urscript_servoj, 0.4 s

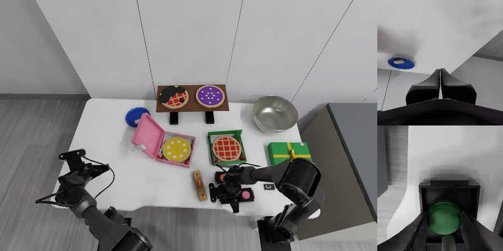R joints 52 100 -34 0 31 -41, 127 -141 22, -2 -2 -100, 100 8 -2, 33. L joints 51 46 -25 -35 44 52, 194 400 201, 62 18 -77, -28 96 0, 0. Camera -131 37 982, 54 -1 -84, -1 -100 0
servoj([0.9013, 1.7421, -0.5853, -0.0042, 0.5461, -0.7083]) # right
rq_move(169) # right
servoj([0.8860, 0.7991, -0.4375, -0.6053, 0.7685, 0.9132]) # left
rq_move(255) # left

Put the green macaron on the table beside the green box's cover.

servoj([0.8924, 1.7380, -0.5819, 0.0028, 0.5281, -0.7137]) # right
rq_move(182) # right
